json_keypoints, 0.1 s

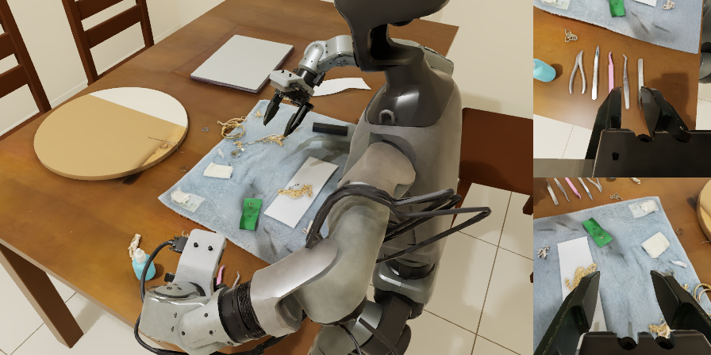R 265 -97 118, 19 71 -67, 96 -27 -1, 53. L 155 293 101, 15 -65 -74, -97 -23 1, 21. Camera -87 554 661, 37 -63 -68, -87 -50 0
{"right": {"points": [242.1, -182.4, 198.5, 229.9, -86.7, 118.4, 300.4, -106.6, 117.4]}, "left": {"points": [137.6, 370.9, 190.5, 135.7, 287.9, 101.6, 175.1, 297.2, 101.3]}}

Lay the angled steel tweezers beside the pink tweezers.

{"done": true}
